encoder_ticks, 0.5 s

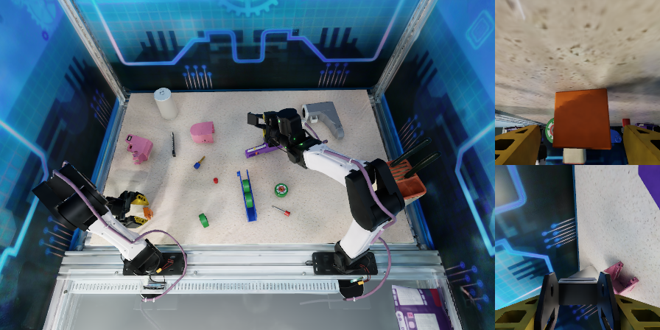R joints 29 98 62 9 1 105, 444 -60 178, 79 42 -45, -50 2 -86, 40. L joints 48 105 50 -69 32 -37, 171 363 35, 7 -70 -71, 100 10 1, 57. Camera -164 -8 951, 49 1 -87, 0 -100 -2
2380,3160,2750,2154,2062,3248,40,2596,3238,2617,1258,2410,1621,57

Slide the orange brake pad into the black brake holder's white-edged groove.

2380,3160,2750,2154,2062,3248,27,2596,3234,2620,1250,2411,1619,21
